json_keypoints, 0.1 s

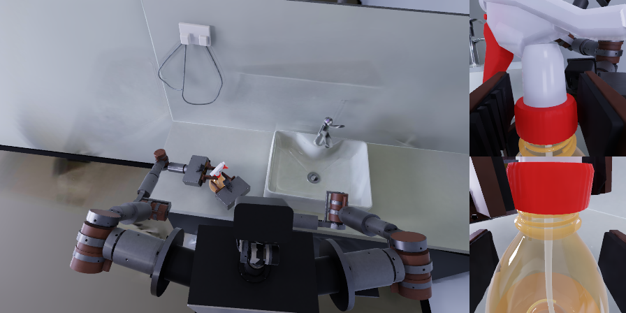R 438 147 95, 67 74 -8, 74 -67 0, 60. L 445 157 136, -21 -95 22, -98 20 -6, 36. Camera -179 47 1272, 54 2 -84, 7 -100 2
{"right": {"points": [357.5, 58.5, 105.0, 408.2, 174.0, 95.1, 467.8, 119.8, 95.3]}, "left": {"points": [469.2, 271.4, 108.9, 417.0, 162.7, 134.0, 472.0, 151.6, 137.4]}}

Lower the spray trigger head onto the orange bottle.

{"right": {"points": [357.5, 58.4, 105.0, 410.4, 171.9, 95.0, 465.7, 121.6, 95.2]}, "left": {"points": [467.6, 272.5, 106.3, 424.0, 161.8, 131.8, 463.1, 154.2, 134.1]}}
